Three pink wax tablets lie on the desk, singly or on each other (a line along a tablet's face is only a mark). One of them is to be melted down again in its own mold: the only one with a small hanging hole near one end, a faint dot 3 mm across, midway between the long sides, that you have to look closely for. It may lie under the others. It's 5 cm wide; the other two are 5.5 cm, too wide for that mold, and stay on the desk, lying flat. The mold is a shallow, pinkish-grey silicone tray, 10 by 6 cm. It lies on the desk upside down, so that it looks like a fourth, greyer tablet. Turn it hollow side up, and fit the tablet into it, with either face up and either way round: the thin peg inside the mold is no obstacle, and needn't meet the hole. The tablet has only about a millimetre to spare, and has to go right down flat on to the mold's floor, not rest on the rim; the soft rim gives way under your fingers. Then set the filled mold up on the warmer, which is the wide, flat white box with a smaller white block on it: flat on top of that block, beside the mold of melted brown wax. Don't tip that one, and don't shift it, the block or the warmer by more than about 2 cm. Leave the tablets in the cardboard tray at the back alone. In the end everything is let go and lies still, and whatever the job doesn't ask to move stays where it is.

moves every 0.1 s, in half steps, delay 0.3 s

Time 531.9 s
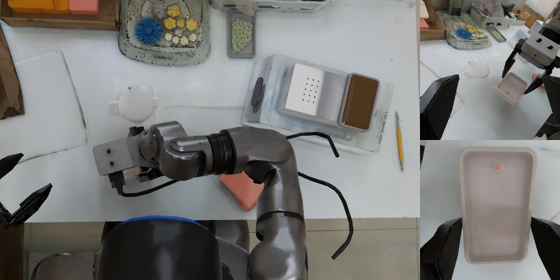C584 R484707249466593484472506596059e538665251 L449676246570523567570460441075e440673180

R497538520512496497490
R495534518508500500490 Le496486492
R491524516506502502490 Le496486490
R493518518506502502490
R491506518508502502490
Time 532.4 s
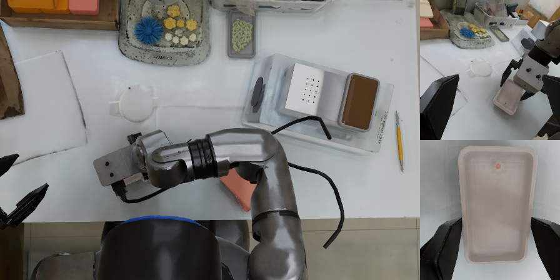C584 R486718248480597488462504593059e533665251 L447677246569525568572461442075e440672179

R493500518508502504490
R493498516506502504517
R493496516506502504517
R493494516506502502513
R493494516506504502500
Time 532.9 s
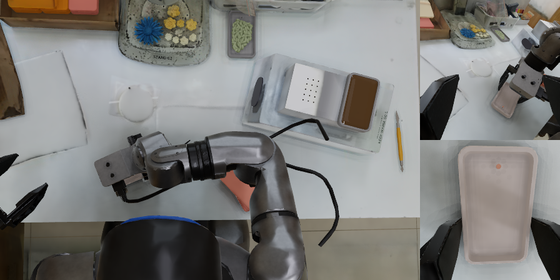C584 R486721248480597488462503592062e533667250 L447676246569524568571461442075e440671179

R495496516504504502500
R496496510
R498498506
R498498502
hold
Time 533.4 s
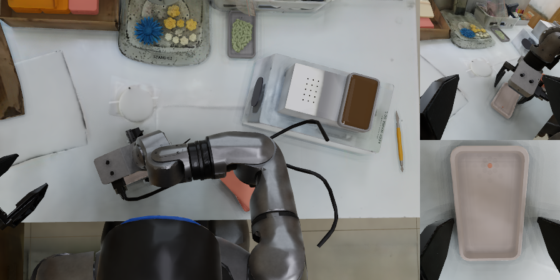C584 R485721249479597490463501593075e533667250 L447676246569524568571461442075e440670178

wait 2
R506478496500502502500
R512458493500504506500
R529454489497510518500
R541464490493516530500
R556480493492526542500
R556484495493530552500
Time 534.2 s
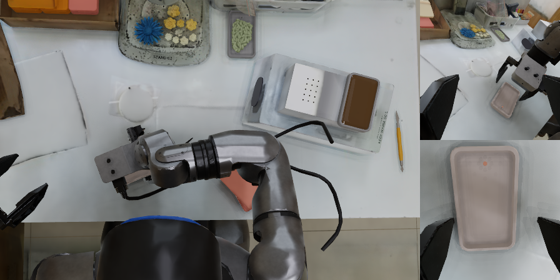C584 R486717250476597492465499594075e537667249 L447676246569524568571461442075e440670178

R562482495497538552500
R560476497501542552500
R562472493504546544500
R565470491504550540500
R565466487504554532500
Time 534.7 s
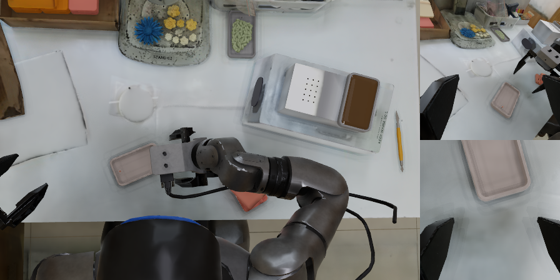C584 R503716249449586498492498600075e563670234 L447676246569524568571461442075e440670178

R567466483505558526500
R563464481505558518500
R561466481505558512500
R555468481504554508500
R551470480502550504500
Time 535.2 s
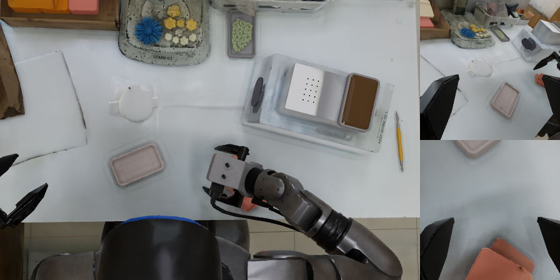C584 R521713245437574523535500594075e579661206 L447676246569524568571461442075e440670178

R539474484502542502500
R529480483500534502500
R517486487500522502500
R509492486498516504500
R501496488496508504500e502484502
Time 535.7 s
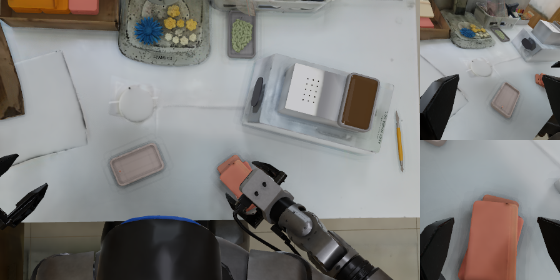C584 R534708240450573547567499574075e580647191 L447676246569524568571461442075e440670178

R497500488494506504500e504488506
R495502486494502504500
R493504484492504506500
R493504482492502506500
R495506480492502504500
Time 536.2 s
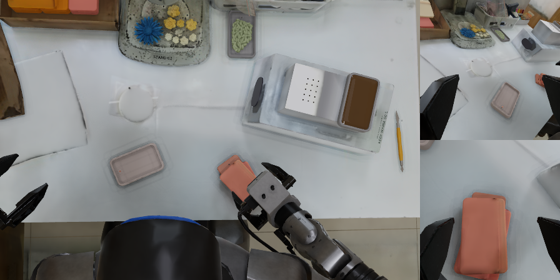C584 R537706241454572552573496569075e580644190 L447676246569524568571461442075e440670178

R495504486494500504500
R494502492
R496500496
R498500498
hold
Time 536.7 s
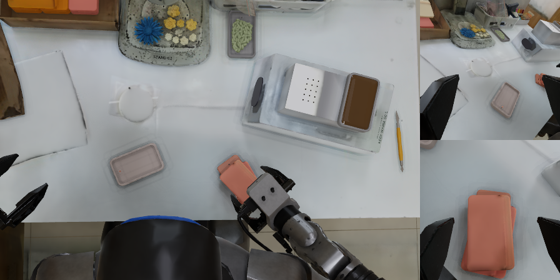C584 R536707239454572551573499568075e579644189 L447676246569524568571461442075e440670178

hold
R500530496496500496500
R500560494492498494500
R504570490490498492500
R507562480490498492500
R507536482494498494500
R506520490496498496500
